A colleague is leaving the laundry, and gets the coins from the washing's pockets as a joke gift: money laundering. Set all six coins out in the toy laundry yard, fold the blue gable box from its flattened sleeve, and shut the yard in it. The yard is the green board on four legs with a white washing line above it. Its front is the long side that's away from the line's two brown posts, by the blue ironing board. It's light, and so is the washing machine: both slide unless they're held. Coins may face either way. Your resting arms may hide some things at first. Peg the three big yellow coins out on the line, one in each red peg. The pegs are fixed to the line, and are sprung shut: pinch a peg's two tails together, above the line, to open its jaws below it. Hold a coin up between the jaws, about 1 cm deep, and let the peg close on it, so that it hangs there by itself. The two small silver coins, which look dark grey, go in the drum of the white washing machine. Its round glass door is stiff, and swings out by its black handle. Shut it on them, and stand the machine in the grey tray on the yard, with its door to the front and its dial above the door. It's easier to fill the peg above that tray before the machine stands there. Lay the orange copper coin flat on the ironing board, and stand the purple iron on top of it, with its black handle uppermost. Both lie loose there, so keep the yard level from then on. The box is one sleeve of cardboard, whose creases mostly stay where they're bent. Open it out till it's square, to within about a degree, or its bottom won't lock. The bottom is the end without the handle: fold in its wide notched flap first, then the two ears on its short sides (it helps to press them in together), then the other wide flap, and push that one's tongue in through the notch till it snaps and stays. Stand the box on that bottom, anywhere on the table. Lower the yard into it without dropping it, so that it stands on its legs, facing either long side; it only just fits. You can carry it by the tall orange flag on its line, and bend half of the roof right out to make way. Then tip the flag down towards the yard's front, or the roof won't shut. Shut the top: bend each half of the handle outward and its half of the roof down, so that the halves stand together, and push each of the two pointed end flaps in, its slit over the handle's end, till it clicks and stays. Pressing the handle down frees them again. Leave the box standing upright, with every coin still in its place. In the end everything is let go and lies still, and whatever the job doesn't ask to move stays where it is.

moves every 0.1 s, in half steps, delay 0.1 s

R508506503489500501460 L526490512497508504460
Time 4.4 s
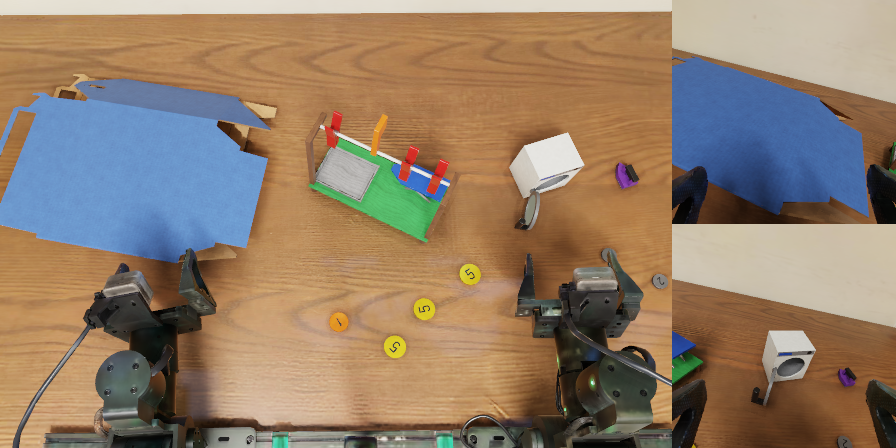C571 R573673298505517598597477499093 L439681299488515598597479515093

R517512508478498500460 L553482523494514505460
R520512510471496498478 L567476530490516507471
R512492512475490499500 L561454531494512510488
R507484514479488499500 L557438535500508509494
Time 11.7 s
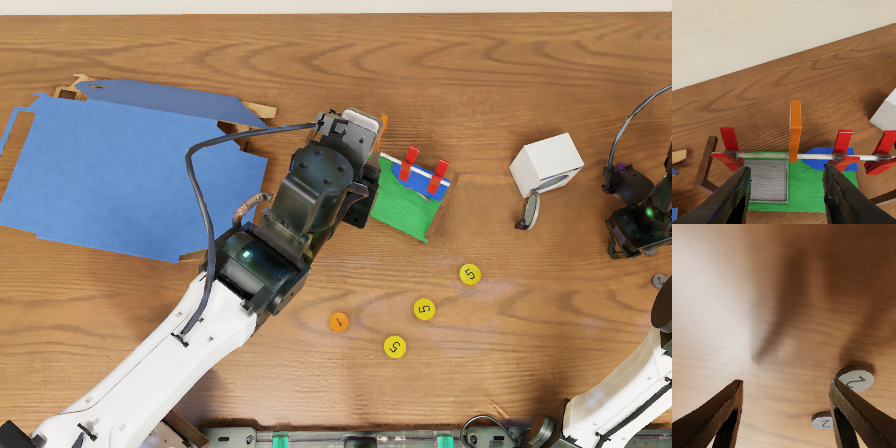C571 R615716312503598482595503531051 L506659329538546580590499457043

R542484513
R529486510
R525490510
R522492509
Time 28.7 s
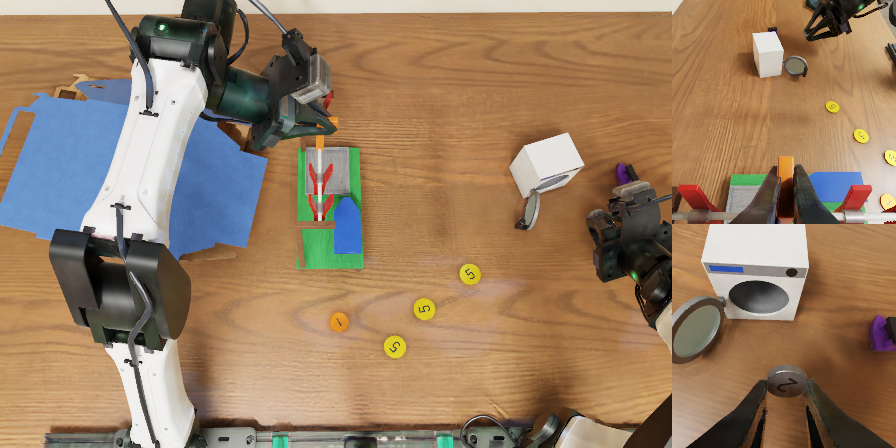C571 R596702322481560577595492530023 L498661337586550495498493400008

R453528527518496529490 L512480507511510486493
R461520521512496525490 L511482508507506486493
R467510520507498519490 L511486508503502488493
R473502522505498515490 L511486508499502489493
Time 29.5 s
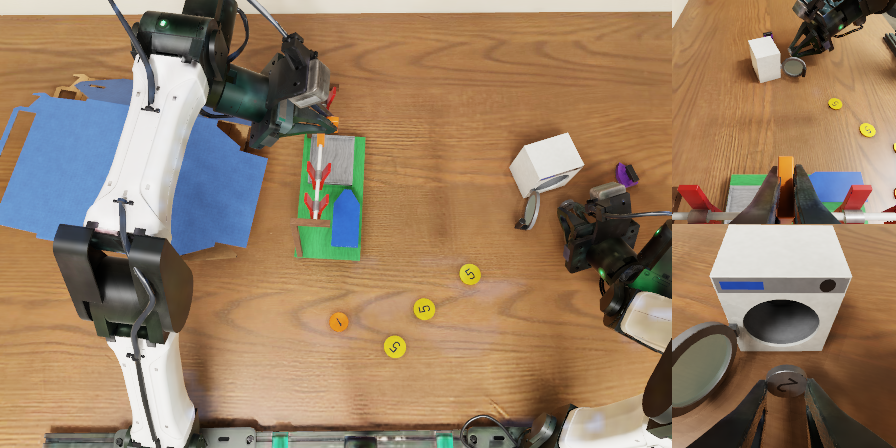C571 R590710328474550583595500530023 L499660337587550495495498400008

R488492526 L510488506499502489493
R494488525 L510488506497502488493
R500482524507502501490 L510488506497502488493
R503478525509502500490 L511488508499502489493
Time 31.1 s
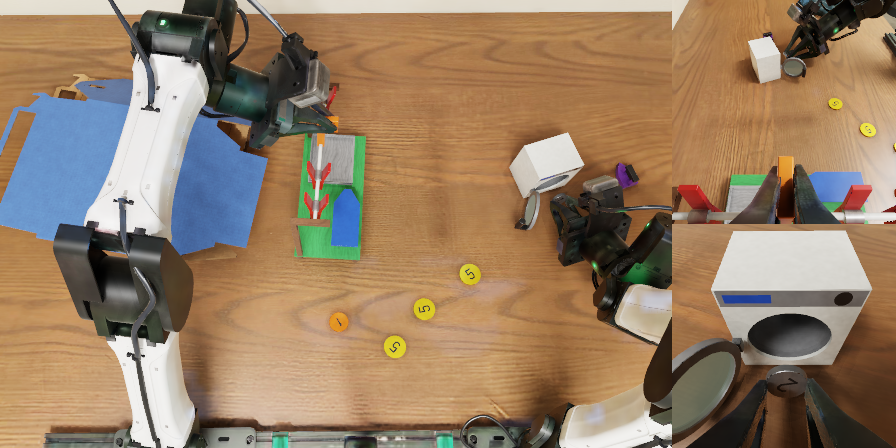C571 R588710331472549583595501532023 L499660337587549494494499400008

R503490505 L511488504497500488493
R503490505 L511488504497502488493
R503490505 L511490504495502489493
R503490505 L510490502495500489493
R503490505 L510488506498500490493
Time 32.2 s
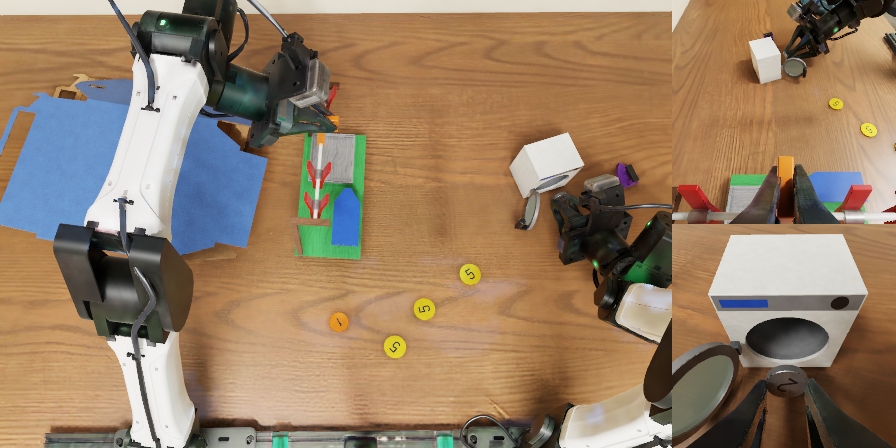C571 R588710331472549583595501531023 L499660338587549495494500400008

R501494502 L510490502495502489493
R501494502 L510490502493502490493
R501496502 L510490502495500489493
L510488506498500490493
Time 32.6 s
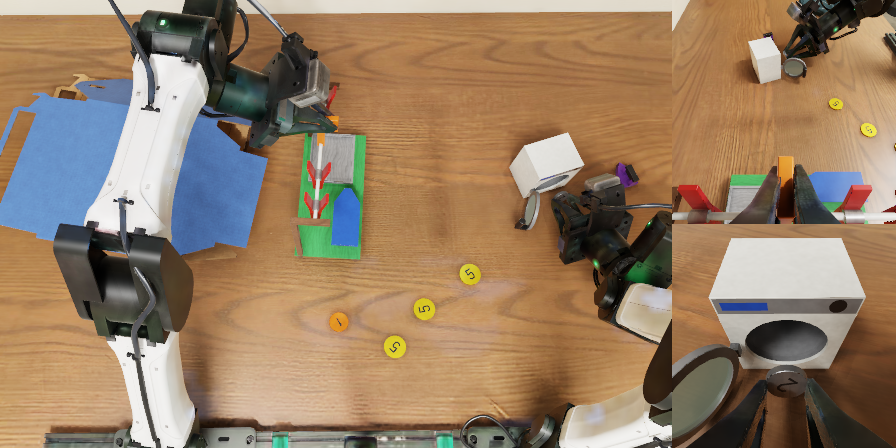C571 R588710331472548583595501531023 L499660338587549494494499400008

L509490505497500488493
L510490502495500489493
L510490502495502489493
L510490502495502489493
L510490502495500489493
R494502516 L509500505498500490493
R490502529500498500490 L507508501495500489493
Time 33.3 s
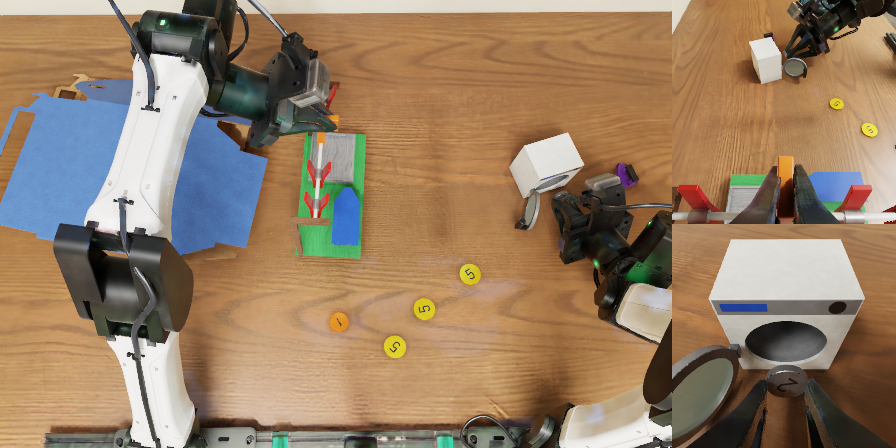C571 R588709332472548583595501531023 L499660338587549495494500400008

R490506527 L506508499493502490493
R493518523 L505504497493502490493
R493524519 L506502499495500489493
R493522519 L508506498495500489493
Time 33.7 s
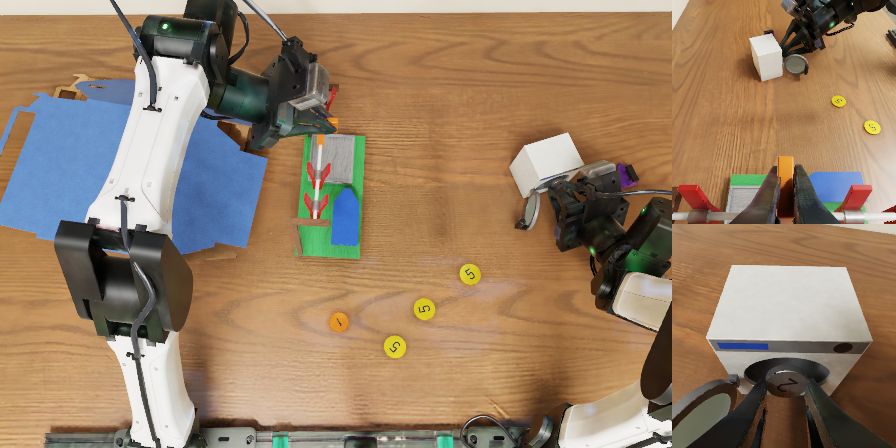C571 R587708336471547583594500533023 L498663338587549495494500400008

R497520512 L508502498495500489493
R498520510 L507498497494502492493
R496520511 L507500497495502494493
R495520513 L507502497495500494493
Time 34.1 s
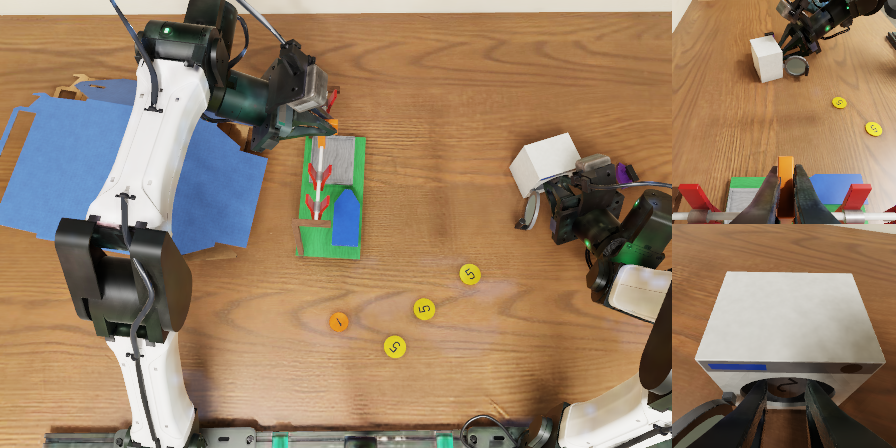C571 R586708339471547583594500533023 L499664339588547495494500400008

R496522515 L507506497495500494493
R498520510 L507506497493500494493
R498518505 L507506497494500496493
R498516501 L505506497494500496493
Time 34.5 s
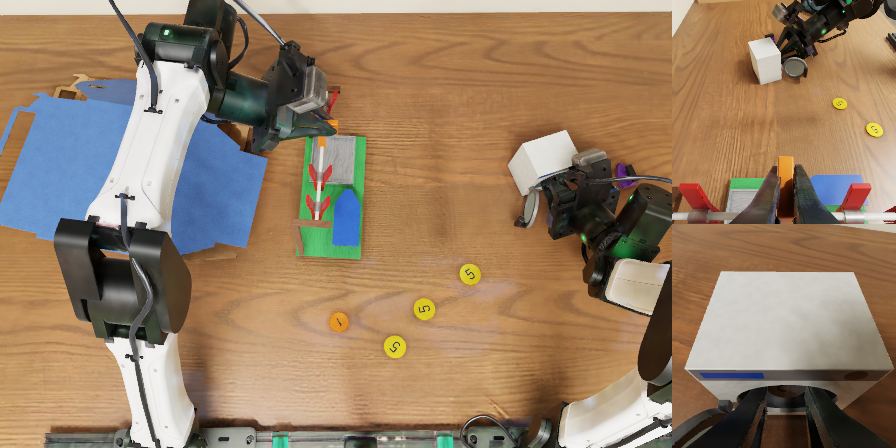C571 R585709341471548583595500532023 L499664338588547495494500400008

R498516501 L505506497494502496493
R500516500 L505504497494502496493
R500516500 L505504497494500496493
R500516500 L506504499496500495493
R500516500 L507506497494502496493
R500516500 L507506497494502496493
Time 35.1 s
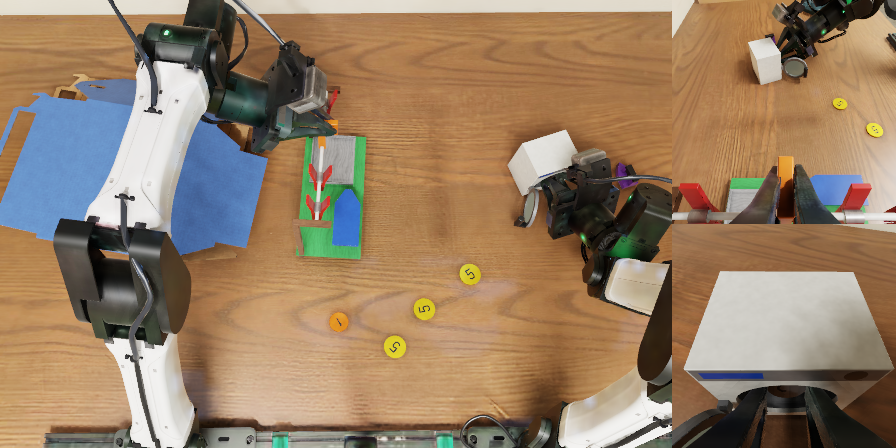C571 R585710341472548583595500532023 L499664338588547495494500400008

R499512498 L505504497494500496493
R499508498 L505504497494500496493
L505506497494502496493
L507506497494502496493
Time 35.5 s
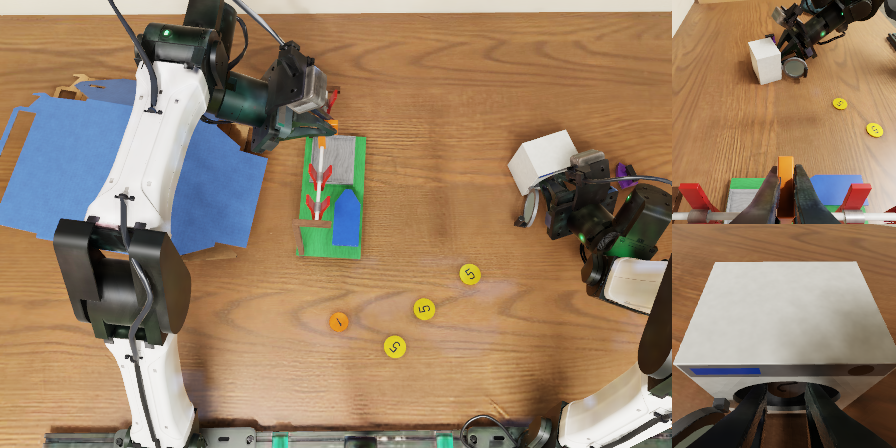C571 R585711341472548583595501532023 L499664338588547495494500400008

L505504497494502496493
L505504497494502496493
L506504499494500496493
L506504499
L505504497494502496493
L507506497494502496493
L506504499494500496493
L506504499494500496493
L505506497494500496493
L505506497494502496493
L507504497494502496493
L505504497494500496493
L506504499494500496493
R498500501500498500514 L505506497494500496540
R500500500500498500509 L507504497494502496540
R500500500500498500505 L507504497494502496540
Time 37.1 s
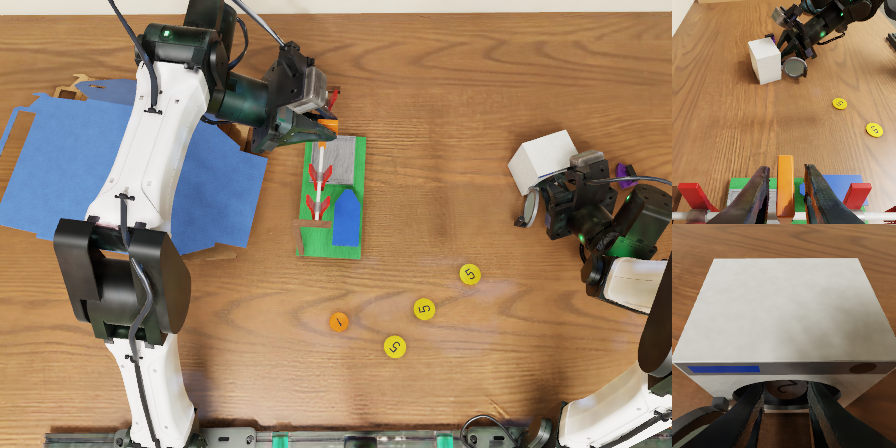C571 R585711341472548583595501532029 L499664338588546495494500400034

L506502499494500496524
L506502499496500495516
L506502499494502496505
L505502497494502496500
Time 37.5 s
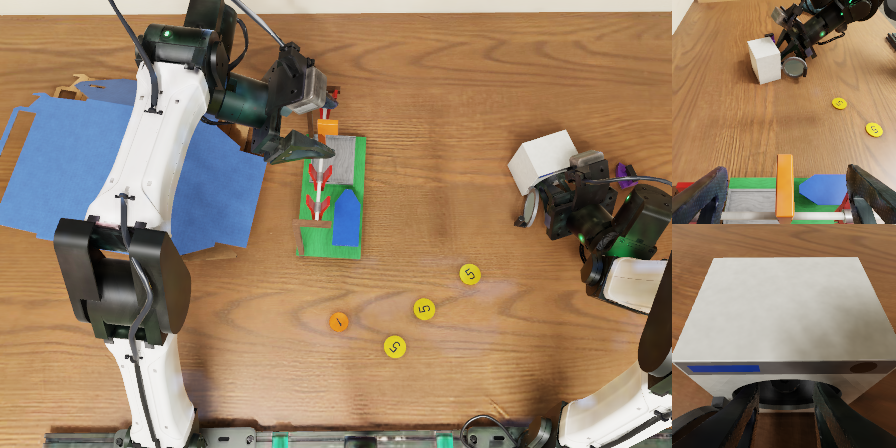C571 R585711341471548583595501532032 L499665338588547495494500400070

L506500499
L508500503
L508500503
L508500503
R506496480 L488480508
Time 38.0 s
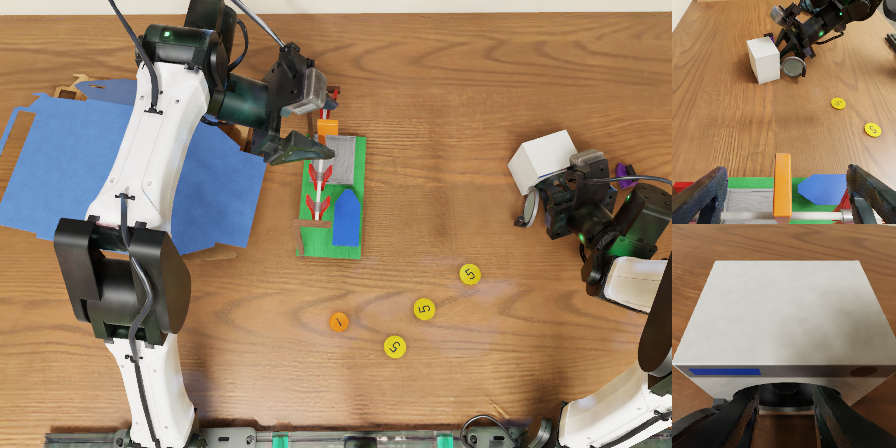C571 R585711342471548583594501533032 L499665338588547495494499400070

R513492458 L468460513498500496500
R524480438 L465440514505488497500
R528468423 L471436505508478498500
R528446429 L493440481500474500500
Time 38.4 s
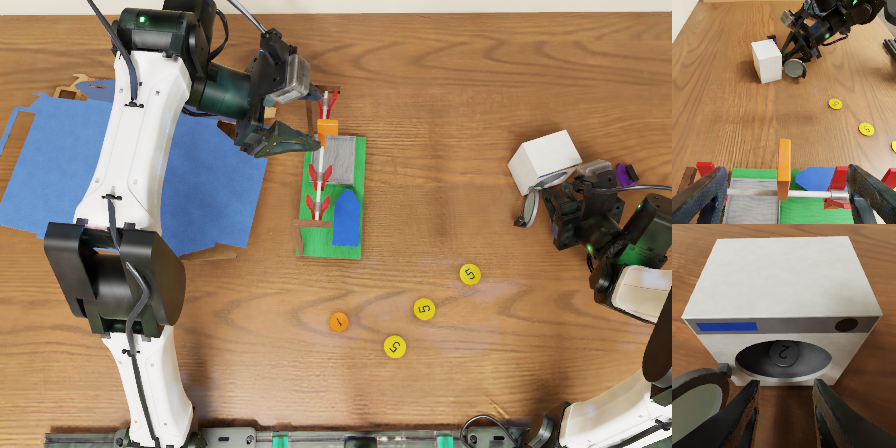C571 R588711336471550582595503532032 L493659339588547498498499400070

R525434435505496497500 L506436462492470502500
R522424443507496497500 L513450458486468502500
R512442461509496496500 L511476468479474503500
R516442468502496490500 L539492470475474503500
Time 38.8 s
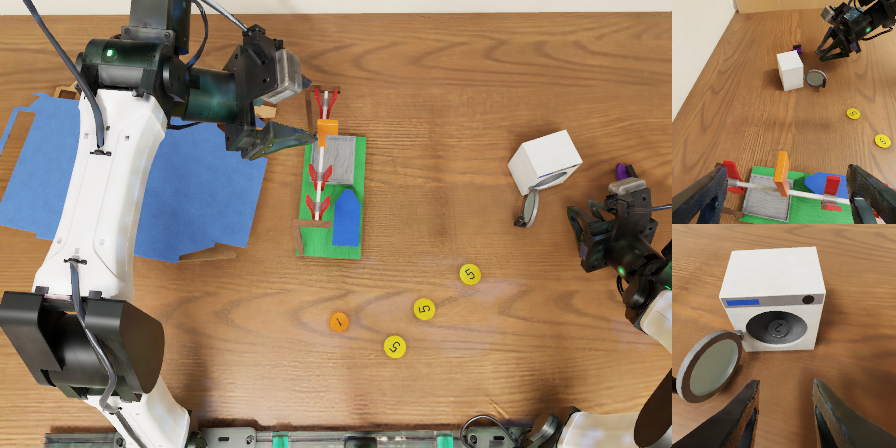C571 R593702325471550581595504531032 L492648335587547514512507401070

R520444462489496490500 L564500472479472503500
R527436474495496485500 L563502470478474504500
R538444491498496477500 L566506475477478502500
R534474488488496479500 L570518493481482502500
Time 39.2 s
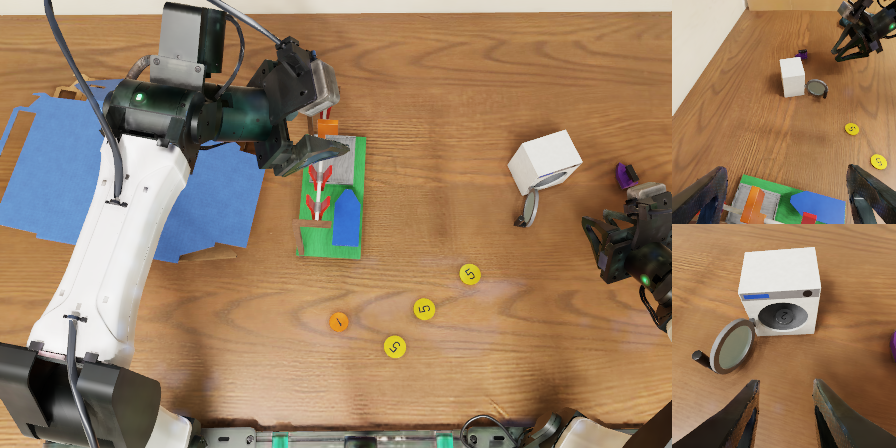C571 R595695319469557576594508532032 L501646331585548521521506402070

R540490486481498478500 L577534499480484505500
R547494487479500475500 L585540497480488505500
R550502485475502474500 L585538502484488503500
R551508480473502475500 L584544504485488505500
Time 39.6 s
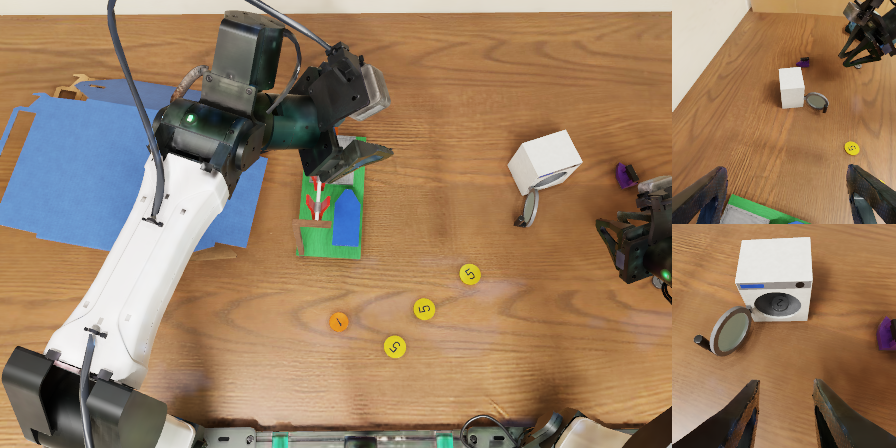C571 R598693317470567568594507534032 L514647330584548524525505403070

R552510480471502476500 L585556506481488507500
R552510480471502476500 L588560509481488507500
R552508480471502476500 L587556512484488508500
R551508478469502477500 L587552512487488506500
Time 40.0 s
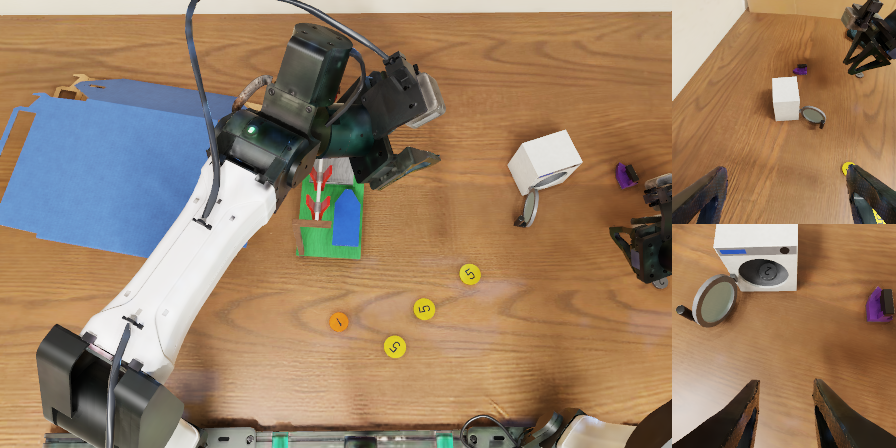C571 R603693314474579556594506534032 L528651329583550524527502404070

R552508475467502478500 L589542515491488504500
R552510475467502478500 L590532517495488503500
R552510475467502478500 L585538521496490502500
R552510473467502476500 L580546524496490502500
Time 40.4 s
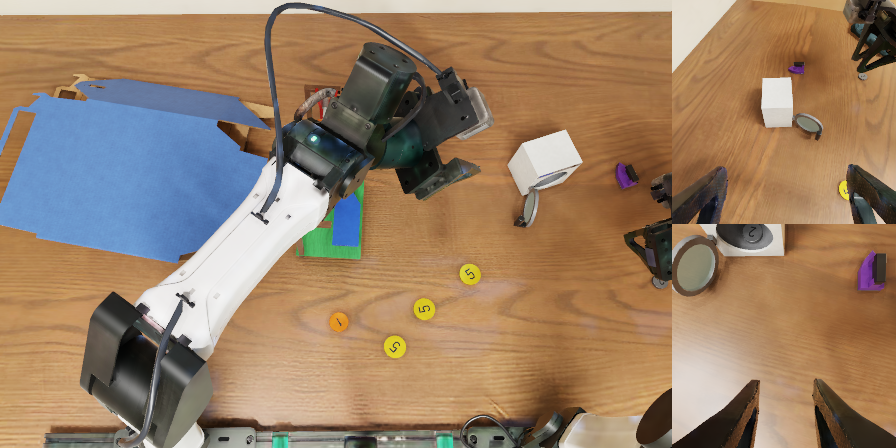C571 R608694311479589541594506534032 L541659329581553525529500404070

R552508473467500478500 L576556526495490503500
R549508472467500478500 L570566527495492503500
R549508472466500479500 L564570527496494502500
R547508473466500479500 L558574528498494501500
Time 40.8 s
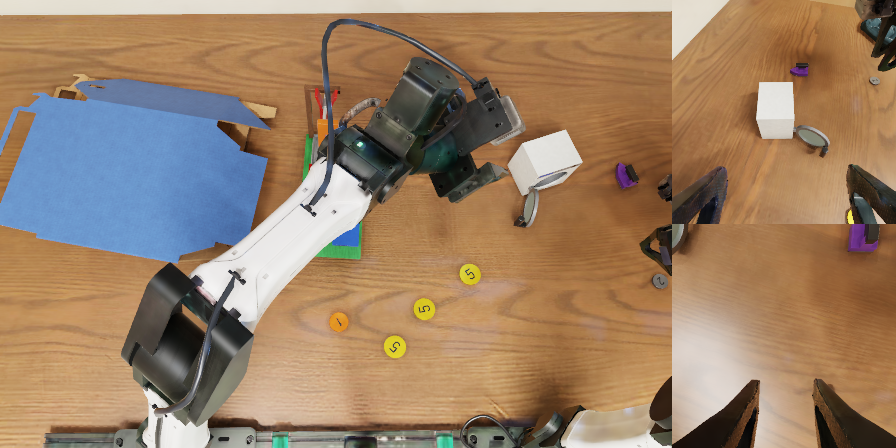C571 R614695308485595526594505533032 L552668332580554526531500405070

R549506472466500479500 L555576527
R548506471466500479500 L554580525
R546506471465500477500 L551584524
R544510472463498478500 L551584524
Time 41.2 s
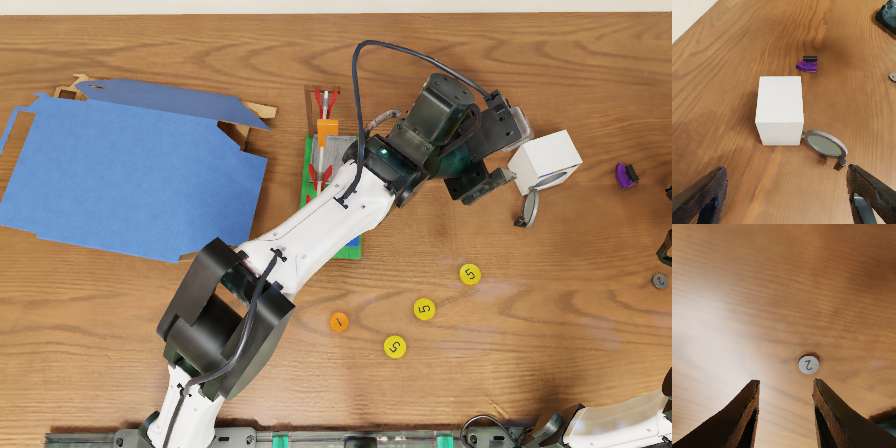C571 R620696305492599510595505532032 L558680336580554528533500405070

R544512472463498478500 L553582523
R544514472464498480500 L555580523
R537534476471500481500 L543556515
R529548482479500483500 L528532509
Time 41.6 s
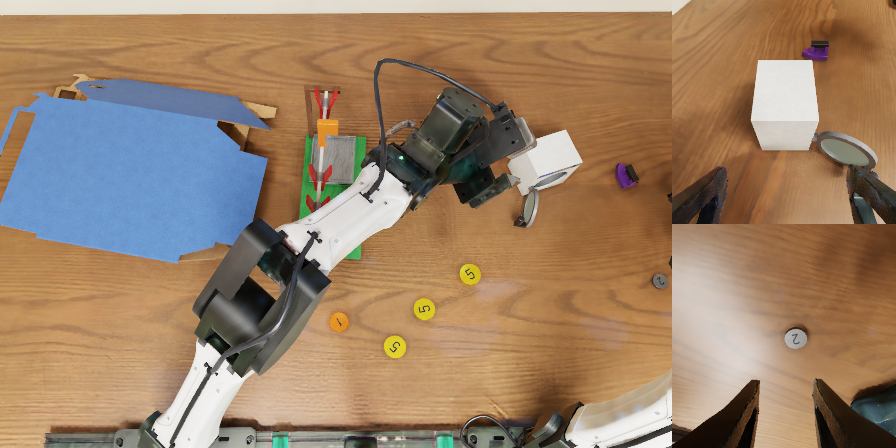C571 R625699302497600494595505532032 L564693340579554527533500406070

R518554482482500486500 L522508505
R509556478482500491500 L522498505
R503550479483500492500 L516506501
R502542481486500493500 L513512500
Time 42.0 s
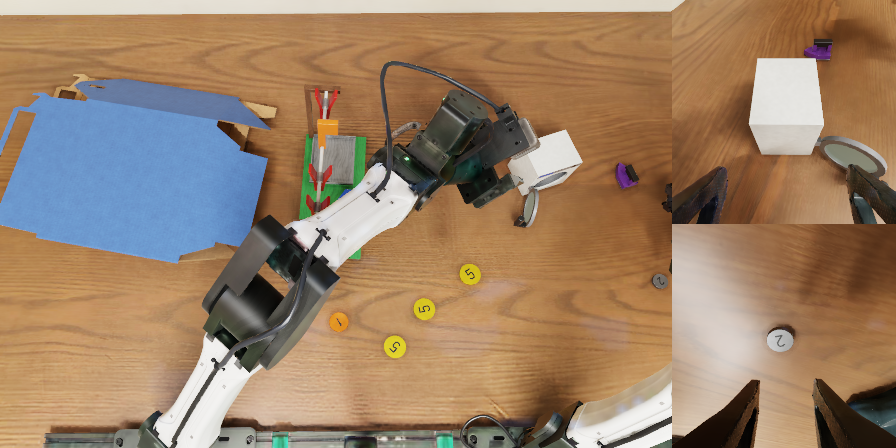C571 R629705301502599488594502533032 L565694341579554528533500406070

R499536483488502494500 L512512501
R497532484489502496500 L510512498
R496532482489502496500 L508508498
R497532484491502495500 L508508498
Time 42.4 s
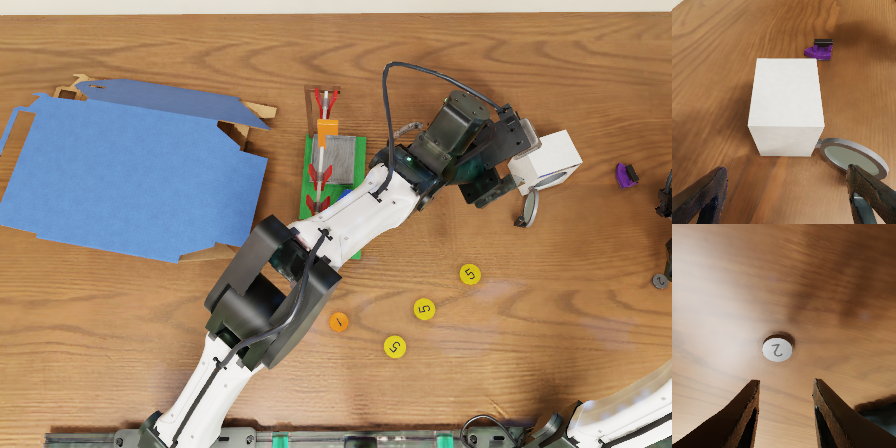C571 R629709301502599486594502533032 L566694341579554528534500406070

R497532484491502495500 L508508498
R495530485492502497500 L508508498
R494524483492502497500 L508508498
R494518483492502497500 L506508499
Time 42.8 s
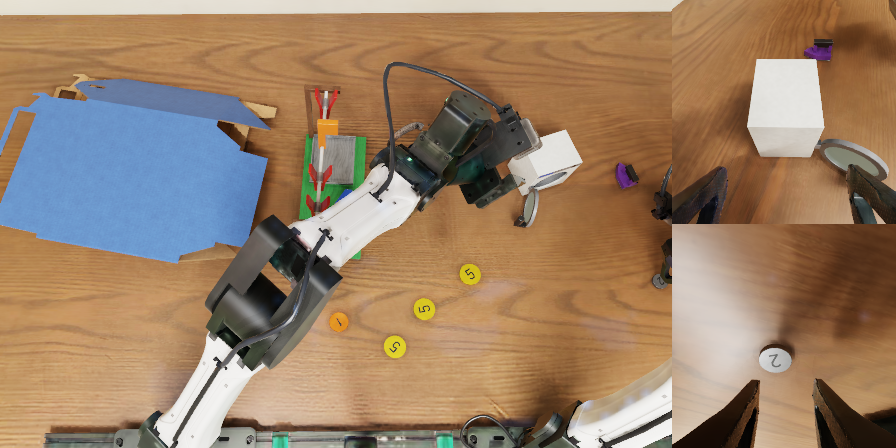C571 R629712301502599486594502533032 L566695341579554528534499406070

R497514484492502497500 L503506501
R498514486492502497500
R498514486491502495500
R498512486491502495500
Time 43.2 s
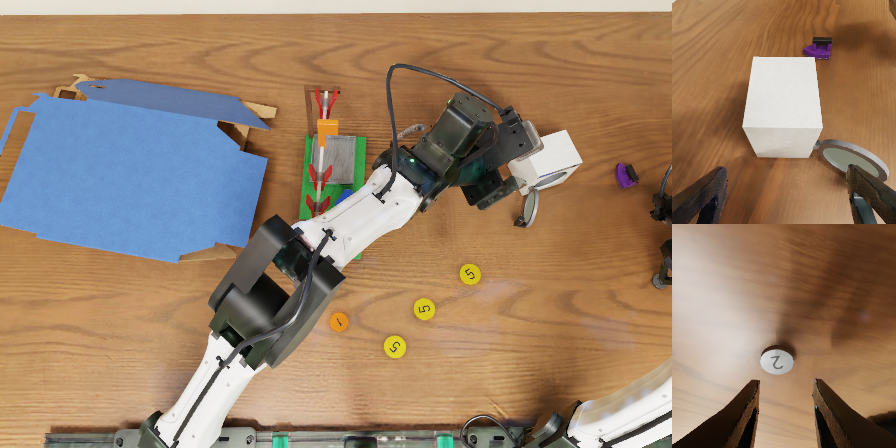C571 R629713301502599486594503533032 L567695341579554528534499406070

R498512486491502495500
R498512486494502496500
R498512486494502496500
R496510486492502497500
R496510486492502497500
R496510486492502497500
R498510486492502497500
R498510486494502496500
R498510486494502496500
R496510486492502497500
R496510486492502497500
R496510486494502496500
R496510486494502496500
R496510486492502497500
R496510486492502497500
R498510486494502496500
R498510486494502496500
R496510486492502497500
R496510486492502497500
R494520487494502496519 L500500500500500500514
R490528487494502496519 L502500499500500500514
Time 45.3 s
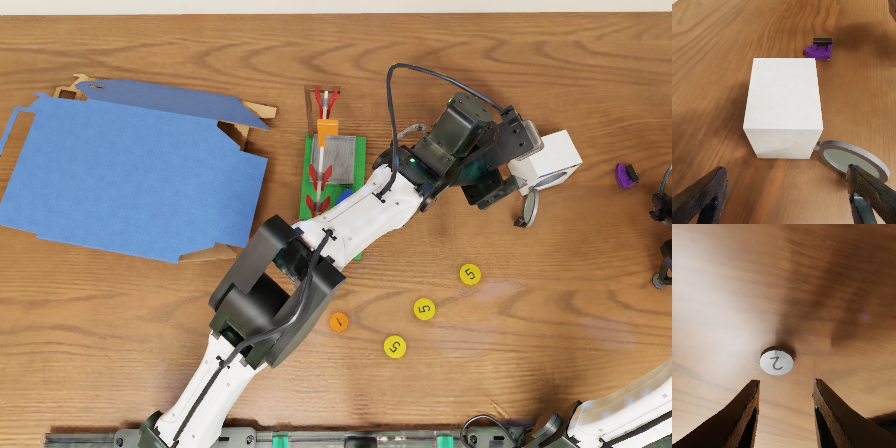C571 R629713301502599486594502533036 L567695341579554528534499406073

R487534486492502497509 L516502506500500500507
R487534486490502498500 L529506515
R491534486492502497500 L536512516
R493532486492502497500 L538516511
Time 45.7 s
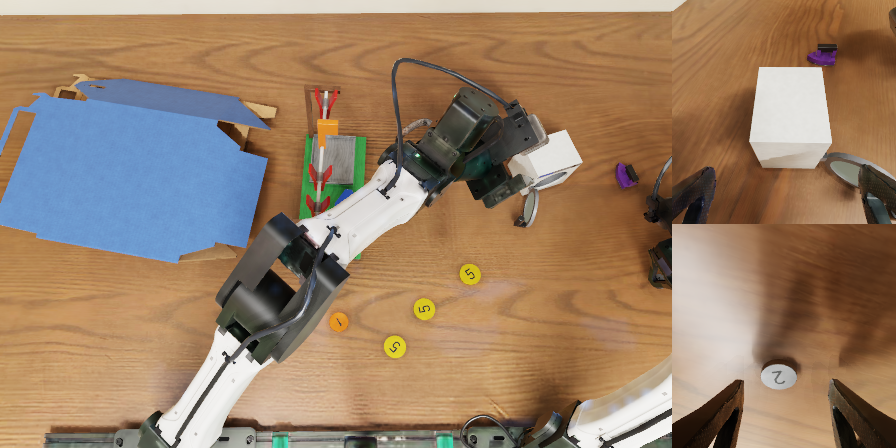C571 R628716301503599486594502533050 L570695343579554528534499406083

R492524484492502497500 L528512502
R494518483492502497500 L522510500
R494514483492502497500 L519510502
R495514485492502497500 L519512502
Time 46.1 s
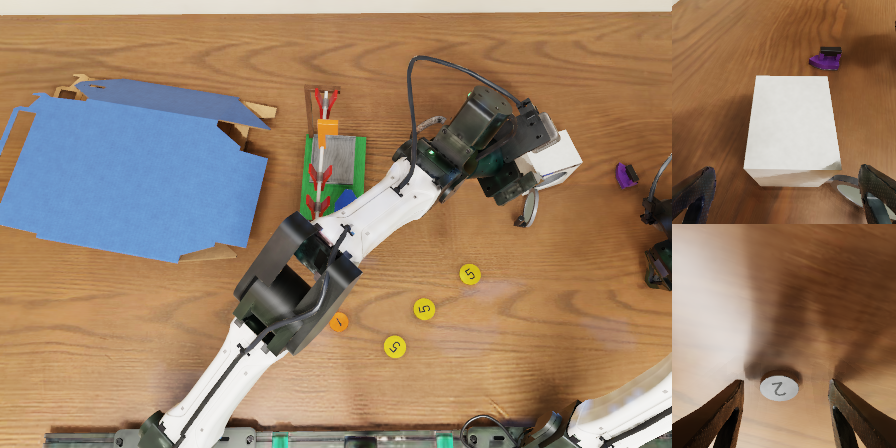C571 R628718301502599486594502533050 L574697345579554528534499406083

R495514485492502497500 L513512498
R495514485492502497500 L512514497
R495512485492502497500 L514510498
R495512485494502496500 L515512499
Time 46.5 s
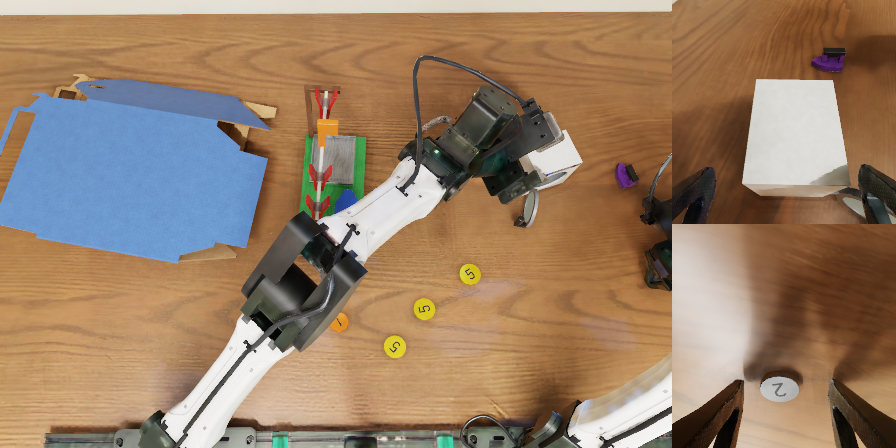C571 R628718301502599486594503533050 L576699346579554528534499406083

R496510486494502496500 L516514497
R497508488494502496500 L511512495
R498506490494502496500 L508508494
R498506490494502496500 L504504494
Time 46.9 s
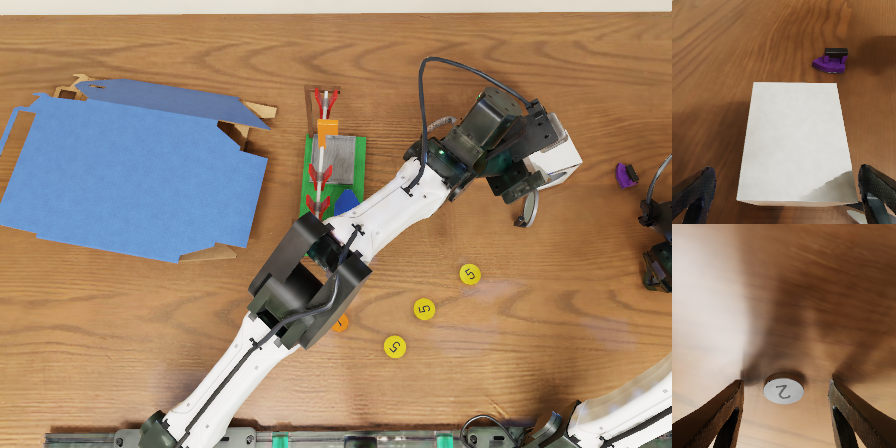C571 R628719301502599485594503533050 L578701346579554528534499406083

R498506490496502495500 L504502494
R498506490496500495500 L504502494
R498506490494500496500 L504502494
R498506490494500496500 L504502494
R498506490 L502502495
R499506489 L504502494
R499506489 L502502495
R499506489 L502502495
R499506489 L502502495
R499506489 L502502495
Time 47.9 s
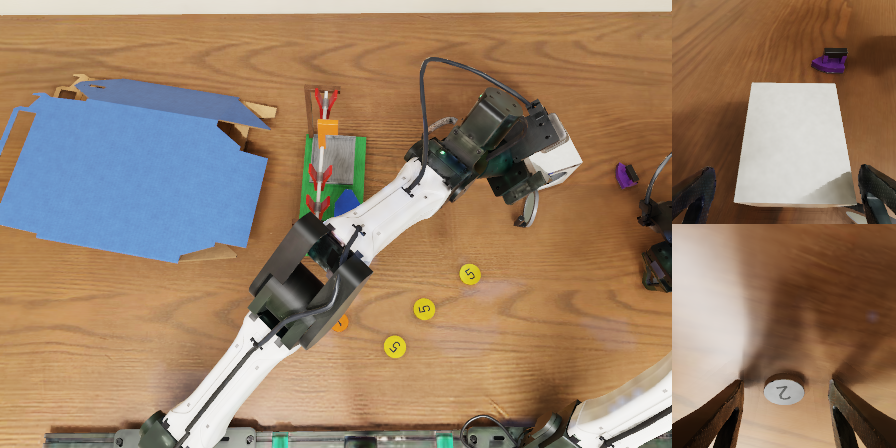C571 R628719301503599484594502533050 L578701346579554528534499406083

R498506490 L503502496
R498506492
R498506492
R498506492
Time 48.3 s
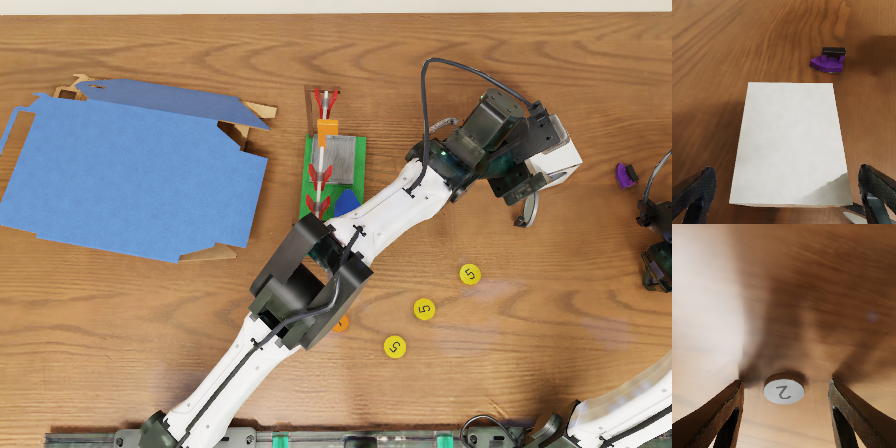C571 R628719300504599483594502533050 L578701346579554528534499406083

R498506492
R498506492
R498506492498502501494 L500502500498502501494
R498506492498502501494 L499502498498502501494
R496504491498502501488 L500500500499502498488
R496504491499502503488 L500498500499502498488
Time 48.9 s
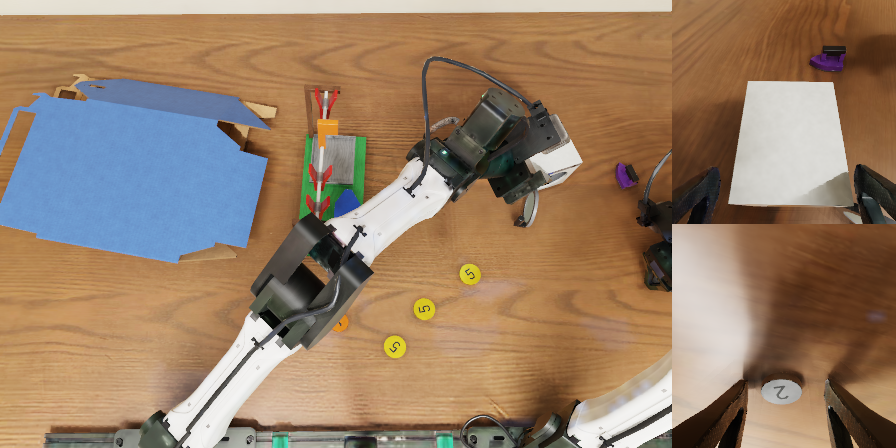C571 R628719301505598483594501533043 L578701346579555528534499406076

R496506491499502503488 L499498498499502498488
R495506494499502503488 L500498500499502498488
R495506494499502503488 L499498498499502498488
R495506494499502503488 L500498500499502498488
